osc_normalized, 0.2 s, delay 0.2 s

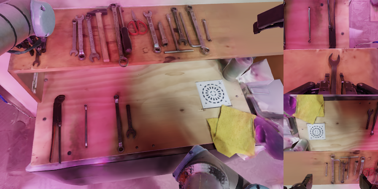R 375 -372 583, 48 1 -87, 2 100 3, 88. L 589 278 306, 0 0 -100, 4 100 0, 21. Camera 71 1 902, 45 -13 -88, -14 -99 7

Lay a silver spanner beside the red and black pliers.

[0.000, 0.000, 0.000, 0.000, 0.000, 0.000, -1.00, 0.001, 0.000, 0.003, 0.000, 0.000, 0.000, 0.57]
